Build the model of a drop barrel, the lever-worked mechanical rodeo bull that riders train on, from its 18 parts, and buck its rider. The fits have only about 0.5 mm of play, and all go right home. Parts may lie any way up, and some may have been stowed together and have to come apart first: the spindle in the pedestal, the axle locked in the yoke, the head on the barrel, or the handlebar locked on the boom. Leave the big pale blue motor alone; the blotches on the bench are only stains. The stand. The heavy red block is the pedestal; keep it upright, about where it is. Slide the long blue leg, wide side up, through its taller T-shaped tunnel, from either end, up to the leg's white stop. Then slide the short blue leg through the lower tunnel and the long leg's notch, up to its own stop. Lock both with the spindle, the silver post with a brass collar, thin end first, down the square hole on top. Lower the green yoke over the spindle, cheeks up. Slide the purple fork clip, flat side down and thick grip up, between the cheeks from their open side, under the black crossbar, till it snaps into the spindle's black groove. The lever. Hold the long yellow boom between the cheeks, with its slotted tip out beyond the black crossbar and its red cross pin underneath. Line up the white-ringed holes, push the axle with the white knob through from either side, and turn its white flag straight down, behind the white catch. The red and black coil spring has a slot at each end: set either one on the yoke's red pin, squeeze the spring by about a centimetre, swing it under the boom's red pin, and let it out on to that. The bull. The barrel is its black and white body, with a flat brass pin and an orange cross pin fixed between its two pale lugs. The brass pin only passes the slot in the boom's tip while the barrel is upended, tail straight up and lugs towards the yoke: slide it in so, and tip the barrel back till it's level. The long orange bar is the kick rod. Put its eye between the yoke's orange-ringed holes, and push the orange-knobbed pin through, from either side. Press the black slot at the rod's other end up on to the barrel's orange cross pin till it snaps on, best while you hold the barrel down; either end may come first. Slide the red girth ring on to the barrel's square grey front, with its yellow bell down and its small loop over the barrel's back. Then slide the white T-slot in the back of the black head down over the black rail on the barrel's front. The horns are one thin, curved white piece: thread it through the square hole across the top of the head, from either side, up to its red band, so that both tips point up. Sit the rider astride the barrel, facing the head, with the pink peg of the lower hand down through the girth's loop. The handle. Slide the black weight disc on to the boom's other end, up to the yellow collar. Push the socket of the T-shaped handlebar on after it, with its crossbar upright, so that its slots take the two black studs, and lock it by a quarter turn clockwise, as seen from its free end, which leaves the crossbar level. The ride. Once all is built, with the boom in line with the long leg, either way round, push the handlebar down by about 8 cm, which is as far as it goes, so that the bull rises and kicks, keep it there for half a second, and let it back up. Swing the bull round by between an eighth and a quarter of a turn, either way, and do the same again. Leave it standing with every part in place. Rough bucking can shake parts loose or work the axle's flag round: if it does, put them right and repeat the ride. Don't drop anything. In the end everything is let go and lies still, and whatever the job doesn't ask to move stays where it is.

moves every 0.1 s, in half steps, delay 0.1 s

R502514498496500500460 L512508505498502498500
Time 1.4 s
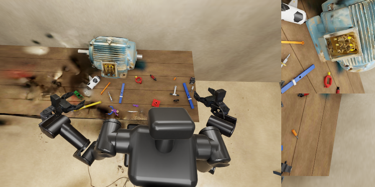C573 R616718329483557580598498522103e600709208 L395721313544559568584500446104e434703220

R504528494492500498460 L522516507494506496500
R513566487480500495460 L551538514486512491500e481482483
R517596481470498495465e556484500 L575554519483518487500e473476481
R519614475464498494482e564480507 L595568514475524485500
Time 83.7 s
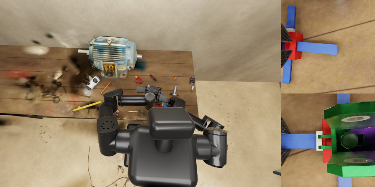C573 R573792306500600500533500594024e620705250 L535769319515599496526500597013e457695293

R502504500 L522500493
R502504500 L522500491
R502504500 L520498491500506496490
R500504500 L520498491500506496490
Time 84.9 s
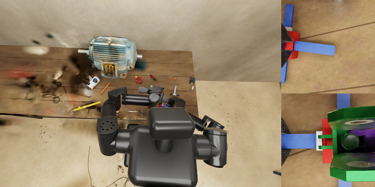C573 R573792306500600500533500594024e620705250 L535769319507600498523500597014e463694296

R500504500 L522498493502506496490
R500504500 L522498493502506496490
R500504500 L522498493502506496490
R500504500 L522498493502506496490
R500504500 L522498493502506496490
R500504500 L522498493502506496490
R500504500 L518498495498508490490
R500504500 L514500497497512484490
R500504500 L510498494495512482490
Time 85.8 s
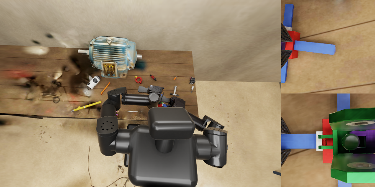C573 R573792306500600500533500594024e620705250 L535769320510599497525500597014e461694295

R500504500 L506498496495510482490
R500504500 L506498496497506486490
R500504500 L506498496498504490490
R500504500 L512496497498502494490e494494506
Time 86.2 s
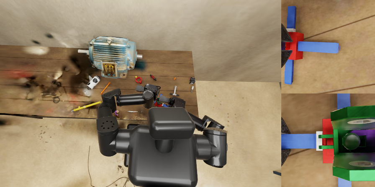C573 R573792306500600500533500594024e620705250 L535770320519598493530501595014e454696292

R500504500 L516496495e504492510
R500504500 L520494495
R500504500 L524496493
R500504500 L524496493
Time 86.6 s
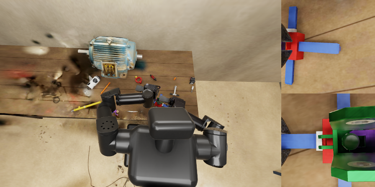C573 R573792306500600500533500594024e620705250 L535770319520598492529502596013e454695293

R500504500 L522496493502504496490
R500504500 L522496493502506496490
R500504500 L522496491502506496490
R500504500 L522496491502504496490
R500504500 L522496491502504496490
R500504500 L522496493502504496490
R500504500 L522496493502506496490
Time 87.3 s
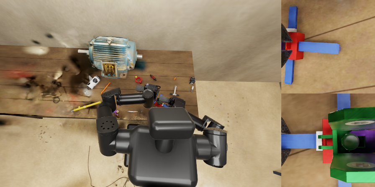C573 R573792306500600500533500594024e620705250 L535770320520598492529502596013e454695293

R500504500 L522494491502506496490
R500504500 L522492491502504496490
R500504500 L522490491502504496490
R500504500 L522490491500506496490
R500504500 L522490493500506494490
R500504500 L522492493500504494490
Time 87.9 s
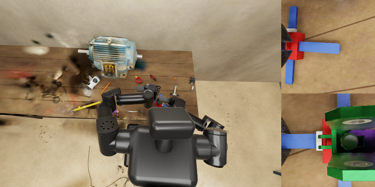C573 R573792306500600500533500594024e620705250 L535769319520598493529501596013e454695293

R500504500 L520494491
R500504500 L522494491
R500504500 L522494491
R500504500 L522496491
R500504500 L522496491
R500504500 L522494491
R500504500 L522494491
R500504500 L522496491
R500504500 L522496491
R500504500 L522494491
R500504500 L522494491
R500504500 L522496491
R500504500 L522494491
R500504500 L522492491
R500504500 L524492491
R500504500 L524492491
R500504500 L524490491502504496490
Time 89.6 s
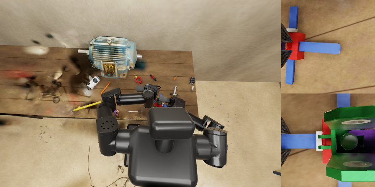C573 R573792306500600500533500594024e620705250 L536769319520598493529501596013e454695293

R500504500 L524490491502506496490
R500504500 L526488491500506496490
R500504500 L526488491500506496490
R500504500 L524488491500506496490
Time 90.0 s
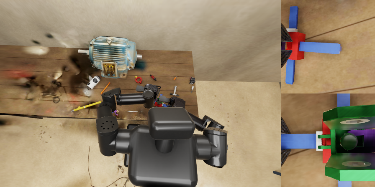C573 R573792306500600500533500594024e620705250 L536769319519598493529501596013e455695293

R500504500 L524490491500504494490
R500504500 L522490493500504496490
R500504500 L514492497
R500504500 L512492499
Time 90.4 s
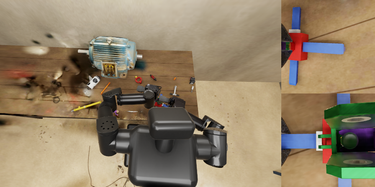C573 R573792306500600500533500594024e620705250 L537769318520598492530501595013e455695293

R500504500 L512492497
R500504500 L512492497
R500504500 L512492497
R500504500 L512492497502502496527
R500504500 L512492499502502496527
R500504500 L508496498500502498523
R500504500 L506498498500502500509
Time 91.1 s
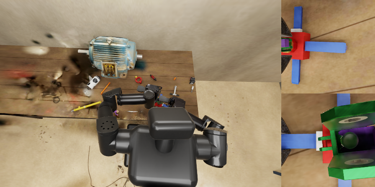C573 R573792306500600500533500594024e620705250 L538768318521597493531500595034e456695293

R500504500
R500504500
R500504500
R500504500
R500504500 L500492498
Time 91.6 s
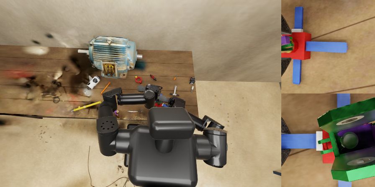C573 R573792306500600500533500594024e620705250 L539768318521597493531500595039e456694293

R500504500 L498484500
R500504500 L492464504
R500504500 L488448507
R500504500 L443474512500492502500
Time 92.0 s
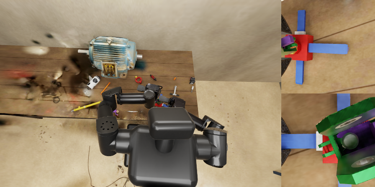C573 R573792306500600500533500594024e620705250 L538763318521597492531501595040e454693294

R500504500e489508485 L399508512500486506500
Re487510483 L366530506498480510500
R498504498 L364532502497480512500
R500504498 L362532500497480512500
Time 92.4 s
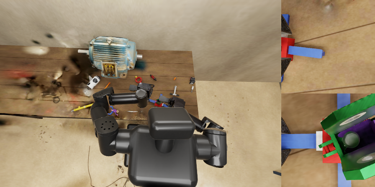C573 R574792306501600501533499594024e619706248 L519763320518598494523502597040e441690291

R500504498 L364530496499482512500
R498500498 L362528494499482514500
R496496498 L362526492499482514500
R492496498e486508489 L362524494499480516500
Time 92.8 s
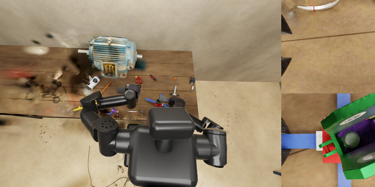C573 R574792306501600501533499594024e618706248 L493769320510599496510503599040e426687282

R486498497e480512489 L360524490499480516500
R480500497 L360520490499482516500
R478498499 L358518488499482518500
R476498499 L358516488499480520500
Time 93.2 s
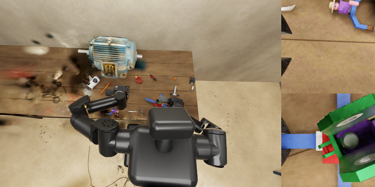C573 R572792305502600500534499594024e616708246 L462773319498600497495503600040e414680271

R476498499 L360516486499482520500
R474498499e478512491 L360514486501482518500e468476455
R474498499e474512489 L359512484501482518500e470476455
R474498497 L359514478499482520500
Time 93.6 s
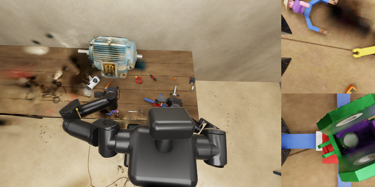C573 R570792306502600501533499594024e614709246 L438776318487599498484500599040e408675265

R478498499 L361512476499482520500
R484500499 L365506480501482518500
R490500500 L367504478501484516500
R492500500e487508485 L391502481501488514500
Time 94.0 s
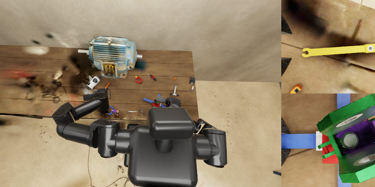C573 R568792305502600500534499594024e611710246 L412778314476597496473497596040e403670259

R492500500e485508483 L411500482501490512500e491492476
R492500496 L442500487502492508500e495500478
R492500498 L461504480500494506500
R492500498 L483502487
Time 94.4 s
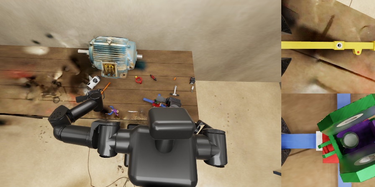C573 R568792306502600501533499594024e610711244 L397778312469595496467493594040e401667256

R492500498 L490498496
R492500498 L494498500
R492500498 L496498500
R492500498
R492500498
R492500498
R492500498
R492500498
R492500498
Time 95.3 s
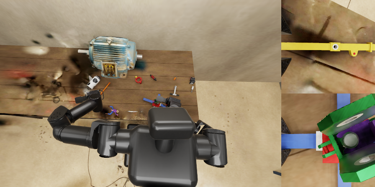C573 R568792306501600501533499594024e610711244 L395778311468595496466492594040e401667255

R492500498
R492500498
R492500498500498502526
R492500498500498502526
R494500498500500500523
R496498500500500500510
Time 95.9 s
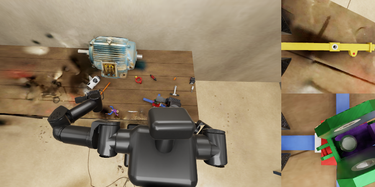C573 R567792305501600501533499594043e610711244 L395778311468595496466493594040e401667255

hold
hold
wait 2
R500492500
R500484500
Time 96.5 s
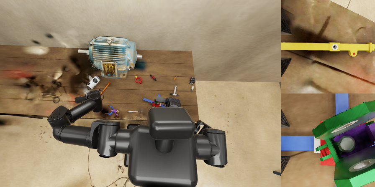C573 R567792305501600500533500595049e610710244 L395778311468595496466493594040e401667255

R502464502
R500448502
R523454521504482492500
R548468538509462484500e547474518
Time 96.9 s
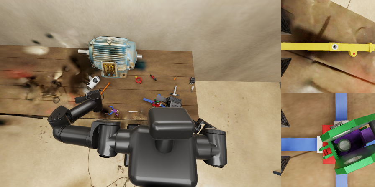C573 R567785305501600500530499595049e613709246 L395778311468595496466493594040e401667255

R566476547511454480491e557466517
R566478545509452480491
R570478547511452478493
R570478547511452478500
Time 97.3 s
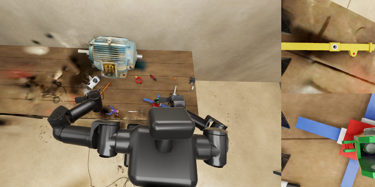C573 R579780314513599509497491600042e625702250 L395778311468595496466493594040e401667255

R572482545511450478500
R574486547511450478500
R576492543509452480500
R576496543511452480500
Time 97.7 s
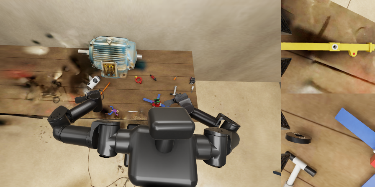C573 R594777324521594525454487588041e638690251 L395778311468595496466493594040e401667255

R580500546511452480500
R578502543509452482500
R580502546509452482500
R582502544511452482500
